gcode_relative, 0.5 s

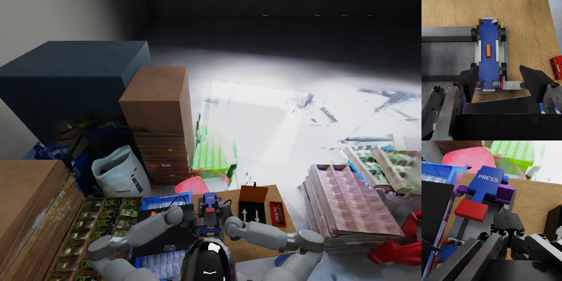R 493 -54 255, 67 20 -71, 28 -96 0, 0. L 377 48 176, 1 -53 -85, -100 -3 0, 61. Camera -68 -8 1436, 71 1 -71, 1 -100 0

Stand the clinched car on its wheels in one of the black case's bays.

T1 G91 G1 X-1.2 Y-8.3 Z3.5
T2 G91 G1 X7.8 Y-13.0 Z-6.3 A1.5 B-0.2 C-0.1 S61.4
